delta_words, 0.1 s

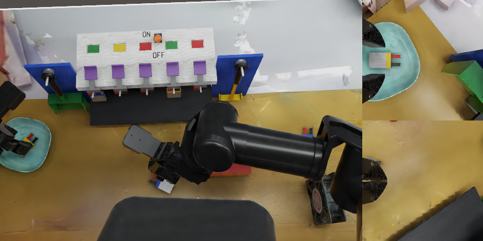R -67 1030 180, -33 93 17, 45 0 89, 0. L -424 1041 241, 9 99 12, 79 0 -62, 45. Camera 1104, 0 96 27, 100 0 0

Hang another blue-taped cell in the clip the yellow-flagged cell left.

R right 19 down 34 near 45 tipnear 3 ccw 1 tipright 6 L right 0 open 1
